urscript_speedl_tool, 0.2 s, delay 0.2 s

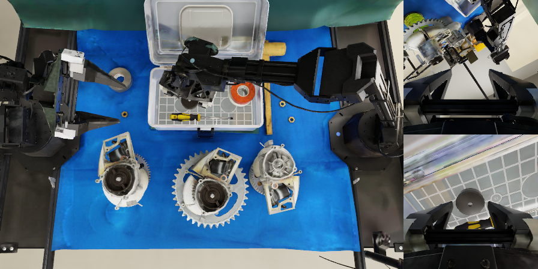R -38 755 269, 1 100 0, 94 -1 -35, 62. L -167 477 161, 91 42 -4, 29 -56 78, 62. Camera 784, 0 98 21, 100 0 0

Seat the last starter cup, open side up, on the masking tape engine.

speedl(in_tool([0.000, 0.001, 0.023, 0.00, 0.00, 0.00]), a=5) # right
rq_move(0) # right
speedl(in_tool([-0.002, 0.000, 0.000, 0.00, 0.00, 0.00]), a=5) # left
rq_move(0) # left
